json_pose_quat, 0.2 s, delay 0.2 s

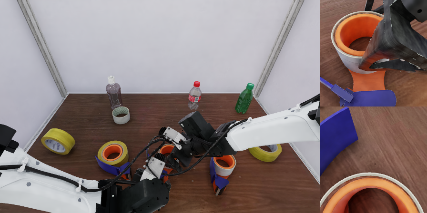R 288 -37 37, 30 55 -78, 88 -47 0, 92. L 190 10 50, 74 -39 -54, -47 -88 -2, 65. Camera -80 6 575, 77 0 -63, 0 -100 0
{"right": {"position": [0.288, -0.037, 0.037], "rotation": [0.171, -0.809, -0.484, -0.287], "gripper": 0.092}, "left": {"position": [0.190, 0.010, 0.050], "rotation": [0.110, 0.851, -0.218, 0.464], "gripper": 0.065}}

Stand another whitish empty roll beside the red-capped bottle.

{"right": {"position": [0.288, -0.035, 0.037], "rotation": [0.174, -0.805, -0.488, -0.289], "gripper": 0.091}, "left": {"gripper": 0.062}}
